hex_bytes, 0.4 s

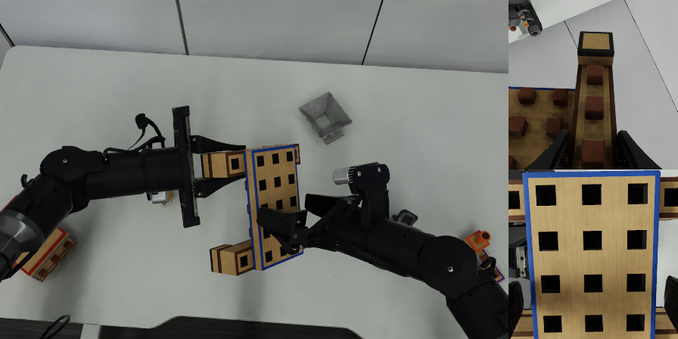R 49 644 223, -75 47 46, 65 65 40, 99. L -25 631 288, 94 26 23, -9 -47 88, 31. Camera 943, 0 92 40, 100 0 0

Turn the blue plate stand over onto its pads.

7F7808884800800800013800800800800800800FFF
